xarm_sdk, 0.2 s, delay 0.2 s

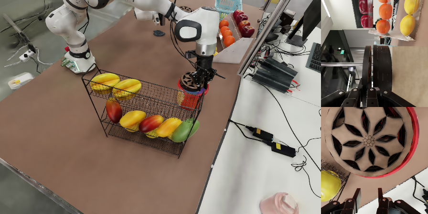R 802 -496 221, 26 -22 -94, 65 76 0, 33. L 355 199 200, 73 69 1, 1 0 -100, 10. Camera 855 -1143 871, -23 54 -81, 88 47 6
right.set_servo_cartesian([802.5, -496.2, 220.8, 179.9, 19.9, 139.4])
right.set_gripper_position(319)
left.set_servo_cartesian([354.8, 199.0, 199.6, -89.5, -0.5, -46.6])
left.set_gripper_position(101)

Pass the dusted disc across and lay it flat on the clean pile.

right.set_servo_cartesian([810.6, -500.6, 216.1, 180.0, 20.1, 139.5])
right.set_gripper_position(321)
left.set_servo_cartesian([355.3, 198.3, 198.0, -90.0, -0.2, -46.6])
left.set_gripper_position(0)
